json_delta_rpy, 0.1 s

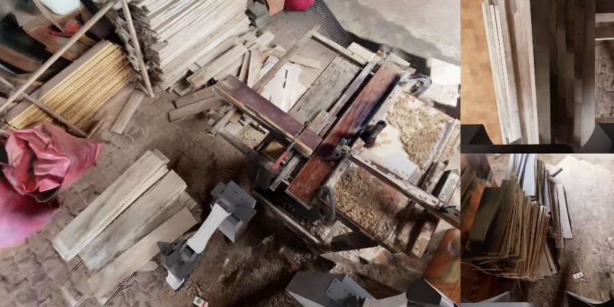R -341 -283 233, -77 1 -64, 2 100 -1, 74. L -346 456 -251, 20 97 -10, -6 -9 -99, 45. Camera -188 125 1054, 30 27 -91, 65 -76 -1

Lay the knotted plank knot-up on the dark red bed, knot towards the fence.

{"left": {"rotation": {"roll": 0.0, "pitch": -0.2, "yaw": 0.0}, "grip": 0.60}}
